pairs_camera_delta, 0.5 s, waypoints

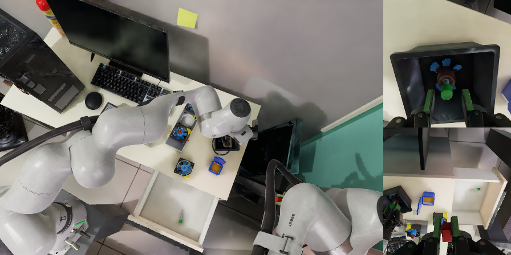R 285 231 789, -26 20 95, -30 91 -28, 12. L 149 40 1112, -2 30 95, -5 95 -30, 35. Camera 1147, 1 -29 -96

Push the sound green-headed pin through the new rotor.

R: position x=+0 y=+0 z=+0 grip=-12 | L: position x=+8 y=-1 z=+6 rotation rx=+0.5 ry=+0.4 rz=-0.4 grip=+1
